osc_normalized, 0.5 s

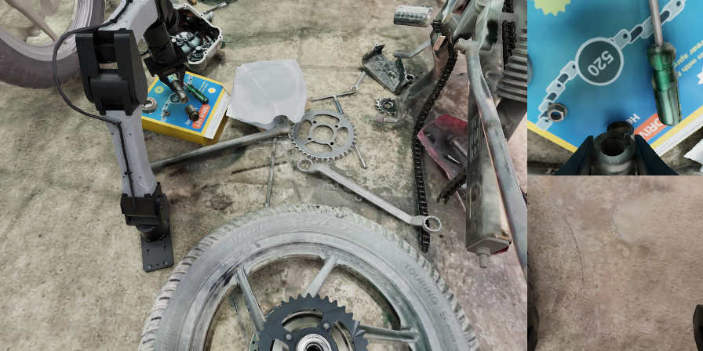R 273 -449 309, 49 -2 -87, -2 -100 1, 98. L 114 768 127, 7 0 -100, 96 26 7, 26. Camera 184 6 779, 12 53 -84, 97 -24 -1

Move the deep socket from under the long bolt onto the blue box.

[0.000, 0.000, 0.000, 0.000, 0.000, 0.000, -1.00, -0.218, 0.237, -0.063, -0.037, 0.016, 0.238, 1.00]
